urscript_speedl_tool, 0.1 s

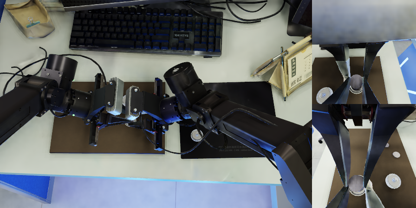R -77 785 289, -83 56 1, 2 1 100, 24. L -95 764 289, 84 55 -3, -3 -1 -100, 18. Camera 861, -3 92 39, 100 3 0

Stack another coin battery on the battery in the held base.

speedl(in_tool([0.000, 0.000, 0.000, 0.00, 0.00, 0.00]), a=5) # right
rq_move(216) # right
speedl(in_tool([-0.004, -0.002, 0.000, 0.00, 0.00, 0.00]), a=5) # left
rq_move(222) # left
